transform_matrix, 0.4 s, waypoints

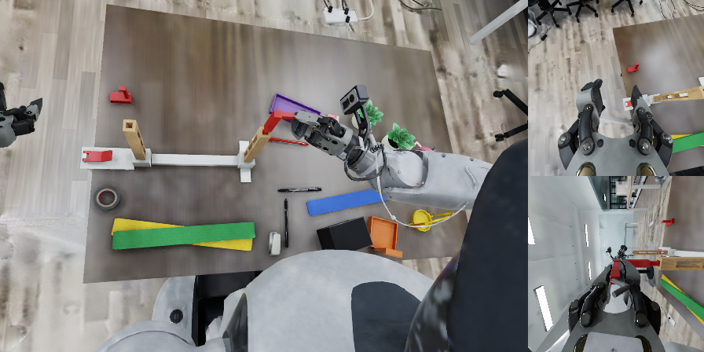R 402 -23 336, 50 87 1, 0 1 -100, 11. L 434 490 270, 82 -16 -56, -19 -98 0, 47. Camera 141 208 875, 24 -26 -94, -6 -96 26
right matrix: 0.865 0.003 0.501 0.402 -0.501 0.005 0.865 -0.023 0.000 -1.000 0.006 0.336; gripper: 0.011
left matrix: 0.548 -0.187 0.816 0.434 -0.103 -0.982 -0.156 0.490 0.830 0.002 -0.557 0.270; gripper: 0.047

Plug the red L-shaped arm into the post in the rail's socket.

right matrix: 0.864 -0.001 0.503 0.402 -0.503 0.004 0.864 -0.024 -0.003 -1.000 0.002 0.321; gripper: 0.000
left matrix: 0.549 -0.185 0.815 0.434 -0.102 -0.983 -0.155 0.490 0.830 0.002 -0.558 0.270
